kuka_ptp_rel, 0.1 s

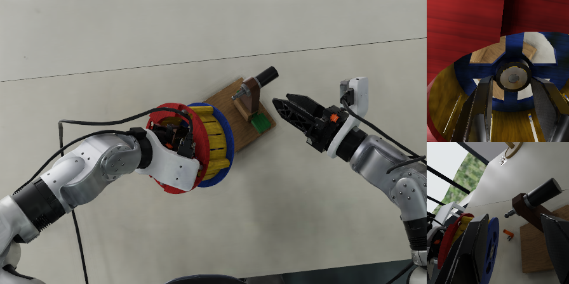R joints -26 -65 9 -3 112 38 8, 346 -131 162, 67 71 -20, 38 -57 -73, 43. L joints -77 63 -76 -11 -20 5 -37, 301 16 98, 24 -66 -71, -75 34 -57, 32. Camera 87 -5 919, 26 -2 -97, -6 -100 0

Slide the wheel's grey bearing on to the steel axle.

R: PTP_REL {A1 -1.76, A2 7.28, A3 -6.70, A4 4.69, A5 0.00, A6 7.13, A7 -4.60}
R: GRIP(44.2)
L: PTP_REL {A1 3.25, A2 -1.07, A3 1.04, A4 2.20, A5 -0.05, A6 -3.53, A7 4.99}
L: GRIP(0.0)
